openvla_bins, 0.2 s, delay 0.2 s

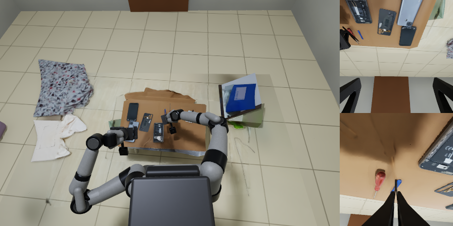R -14 43 1309, -10 8 99, -95 28 -12, 4. L -235 97 982, 1 -11 99, -100 3 1, 89. Camera 1226, -2 -49 -87

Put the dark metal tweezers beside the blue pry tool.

115 117 137 129 142 148 0 128 128 128 128 128 128 253
